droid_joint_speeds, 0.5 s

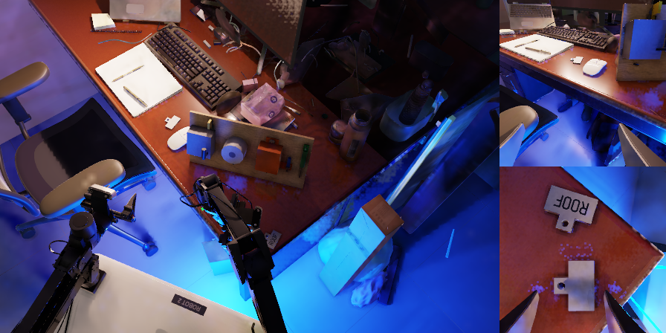R joints 49 129 108 -86 21 131, 291 -62 34, 8 -43 -90, -98 -19 1, 64. L joints 2 2 1 -9 -1 -2, 242 309 105, 98 4 -21, 5 -100 3, 88. Camera -153 -269 1244, 47 19 -86, 37 -93 0

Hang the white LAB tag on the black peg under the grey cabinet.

[-0.01, 0.01, -0.09, 0.10, 0.00, -0.01, 0.28, 0.00, 0.00, 0.00, 0.00, 0.00, 0.00, 0.00]
